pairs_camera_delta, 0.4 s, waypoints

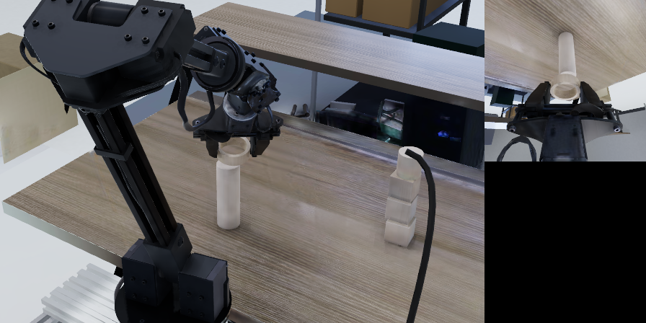R -10 -21 866, -8 40 91, -99 2 -10, 40. Camera 554, 0 -86 -51

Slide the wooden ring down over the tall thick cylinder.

position x=-2 y=+4 z=+5 rotation rx=-1.3 ry=-0.4 rz=+0.8 grip=-13
